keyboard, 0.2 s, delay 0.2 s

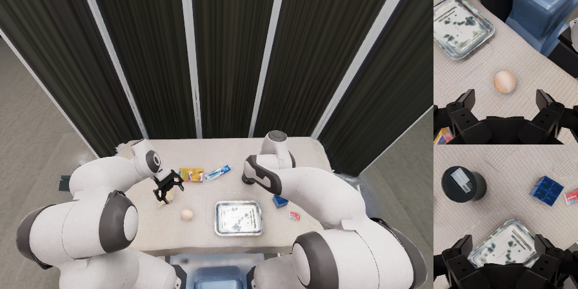R 220 879 495, -1 100 1, 75 1 -66, 85. L -207 926 425, 39 85 -34, -68 2 -73, 85. Camera 1099, 0 78 63, 100 0 0

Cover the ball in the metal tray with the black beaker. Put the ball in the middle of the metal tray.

R> a4 f15 w13 q8 L> d5 f18 w2 k3 e5 l2
